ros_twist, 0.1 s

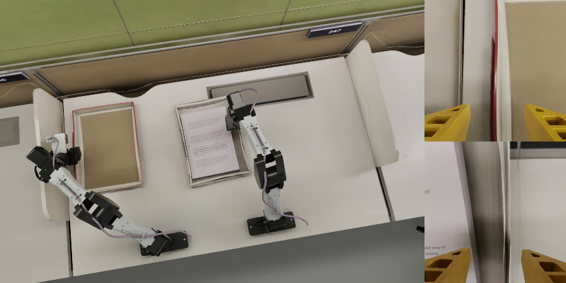R 448 -164 63, 14 1 -99, -2 -100 -1, 44. L 448 561 94, 56 -3 -83, -3 -100 1, 46. Camera 81 10 1431, 22 -4 -98, -18 -98 0

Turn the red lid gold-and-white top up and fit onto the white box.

right_twist: {linear: {x: -0.023, y: 0.111, z: 0.022}, angular: {x: -0.07, y: -0.97, z: 0.84}}
right_gripper: {position: 0.045}
left_twist: {linear: {x: 0.000, y: 0.000, z: 0.000}, angular: {x: 0.00, y: 0.00, z: 0.00}}
left_gripper: {position: 0.045}
